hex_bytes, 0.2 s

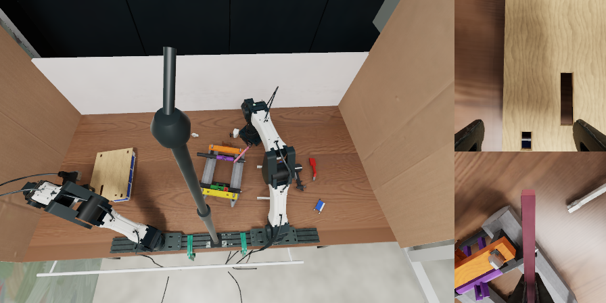R 113 848 547, 0 100 -1, 76 -1 -65, 6. L -635 918 340, 3 87 50, 99 -10 10, 66. Camera 1010, 0 86 52, 100 0 0

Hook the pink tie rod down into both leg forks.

6C976B80B8008026BAFFF8008008008008008004D8
